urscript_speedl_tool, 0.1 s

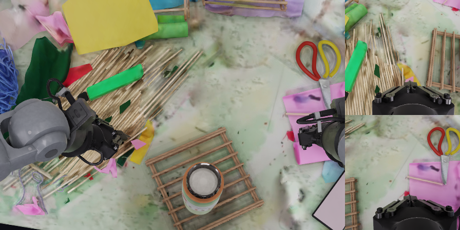R 283 1011 329, -12 92 38, 97 2 24, 0. L -97 1007 310, 45 86 25, 58 -6 -81, 0. Camera 1081, 0 94 34, 100 0 0

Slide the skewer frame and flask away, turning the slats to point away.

speedl(in_tool([-0.179, -0.166, -0.055, 0.22, -0.22, -0.30]), a=5) # right
rq_move(255) # right
speedl(in_tool([-0.061, 0.211, 0.007, -0.05, -0.27, -0.24]), a=5) # left
rq_move(254) # left
